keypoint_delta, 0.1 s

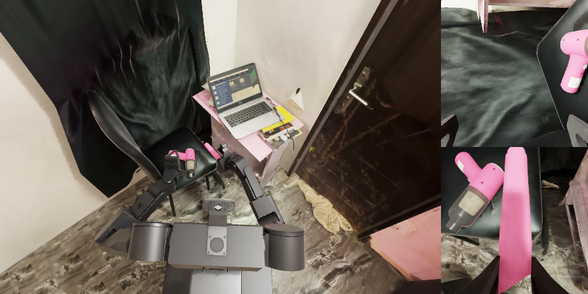R 2 1167 631, -50 70 50, 79 14 60, 27. L -222 1078 584, 5 34 94, -2 94 -34, 99. Camera 1110, 0 85 52, 100 0 0

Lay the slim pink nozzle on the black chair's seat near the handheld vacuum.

R458540533522509508480503475 L500500500500496502500504498
